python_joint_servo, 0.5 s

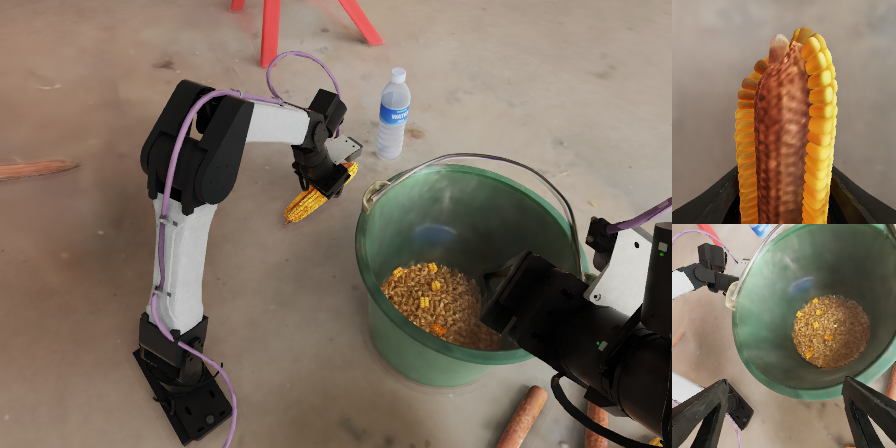R joints 48 106 122 -59 -10 31, 299 45 360, 35 66 -66, 48 -73 -48, 77. L joints 22 119 81 -31 2 16, 433 511 41, 34 11 -93, 12 -99 -7, 49. Camera 35 6 725, 40 48 -79, 77 -63 1
right.servo_j([0.845, 1.843, 2.135, -1.028, -0.177, 0.543])
right.gripper.move(0.077)
left.servo_j([0.386, 2.075, 1.420, -0.548, 0.028, 0.272])
left.gripper.move(0.049)

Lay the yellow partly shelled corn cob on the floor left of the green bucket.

right.gripper.move(0.076)
left.servo_j([0.389, 2.106, 1.393, -0.577, 0.017, 0.276])
left.gripper.move(0.007)
